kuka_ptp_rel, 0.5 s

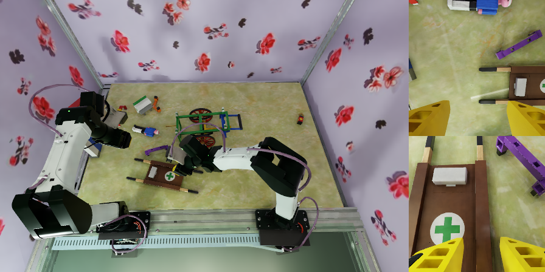R joints 59 109 59 2 -14 -14, 219 110 47, 15 68 -72, 98 -22 -1, 35. L joints 4 76 71 -70 5 18, 264 314 185, 25 -7 -97, -24 -97 1, 54. Camera -106 -5 847, 50 -1 -86, -1 -100 0

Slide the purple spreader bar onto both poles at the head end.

R: PTP_REL {A1 0.79, A2 5.74, A3 4.44, A4 1.19, A5 0.26, A6 0.05}
R: GRIP(34.8)
L: GRIP(53.4)
